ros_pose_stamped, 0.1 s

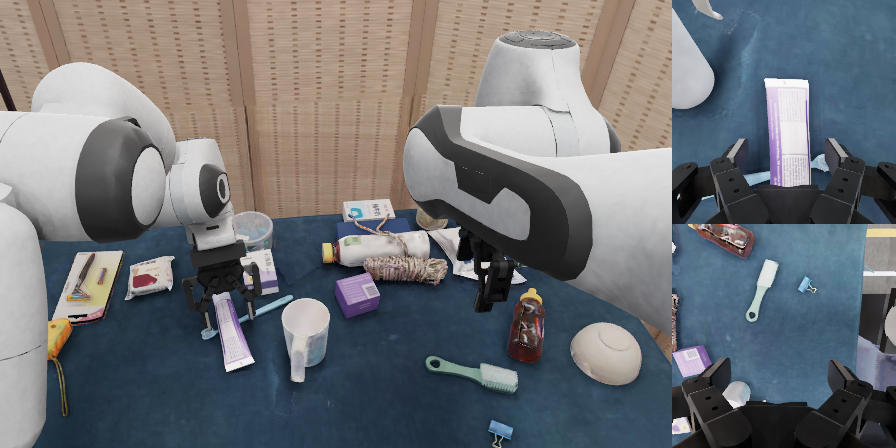R 335 -241 316, 0 0 -100, -100 -3 0, 85. L 505 127 44, -46 -13 -88, -29 96 1, 68. Camera -152 -30 850, 75 -4 -66, -5 -100 1
right_pose: {position: {x: 0.3351, y: -0.2406, z: 0.3163}, orientation: {x: -0.718, y: 0.696, z: -0.001, w: 0.002}}
right_gripper: {position: 0.0849}
left_pose: {position: {x: 0.5049, y: 0.1271, z: 0.0443}, orientation: {x: 0.141, y: -0.959, z: 0.033, w: 0.244}}
left_gripper: {position: 0.0679}

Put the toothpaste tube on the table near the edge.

left_pose: {position: {x: 0.4912, y: 0.1247, z: 0.0262}, orientation: {x: 0.143, y: -0.960, z: 0.034, w: 0.239}}
left_gripper: {position: 0.0680}
